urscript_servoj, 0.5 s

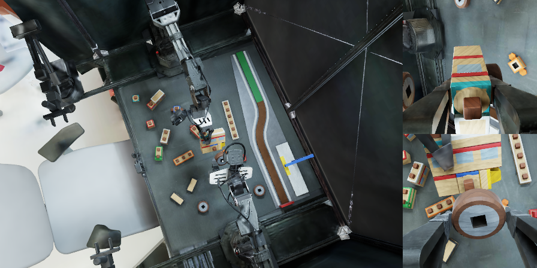R joints -4 -31 29 2 47 14, 12 -118 281, 3 69 -72, 96 -23 -18, 51. L joints 3 -3 13 -19 37 107, -10 -21 244, -17 -70 -69, 0 70 -71, 31. Camera -107 -197 1349, 8 18 -98, 93 -37 1
servoj([-0.0718, -0.5342, 0.4978, 0.0314, 0.8183, 0.2406]) # right
rq_move(47) # right
servoj([0.0592, -0.0607, 0.2328, -0.3337, 0.6392, 1.8722]) # left
rq_move(128) # left

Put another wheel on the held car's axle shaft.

servoj([-0.0726, -0.5175, 0.5085, 0.0580, 0.7916, 0.2022]) # right
rq_move(213) # right
servoj([0.0592, -0.0607, 0.2312, -0.3337, 0.6402, 1.8722]) # left
rq_move(255) # left
